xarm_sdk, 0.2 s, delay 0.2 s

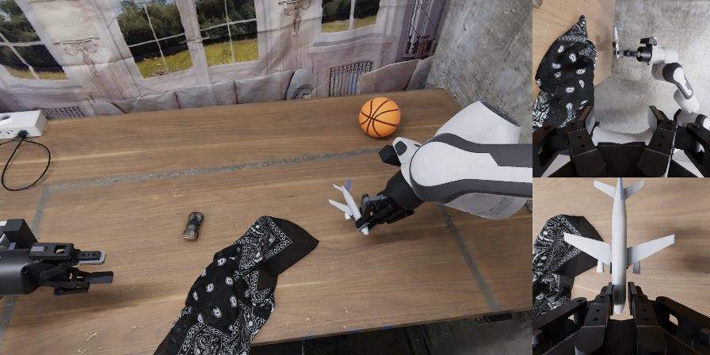R 474 -278 120, -1 45 -89, 2 -89 -45, 15. L 405 238 198, -2 -99 -12, 8 -12 99, 60. Camera 106 -13 791, 61 -8 -79, -13 -99 0
right.set_servo_cartesian([474.2, -277.8, 119.7, -153.0, 0.1, 1.2])
right.set_gripper_position(154)
left.set_servo_cartesian([404.9, 237.8, 198.3, 97.0, 4.7, -0.7])
left.set_gripper_position(602)

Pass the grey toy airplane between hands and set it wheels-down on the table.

right.set_servo_cartesian([457.5, -331.4, 91.9, -168.8, -0.4, 0.5])
right.set_gripper_position(3)
left.set_servo_cartesian([390.6, 235.5, 204.5, 97.2, 4.2, -1.7])
left.set_gripper_position(601)
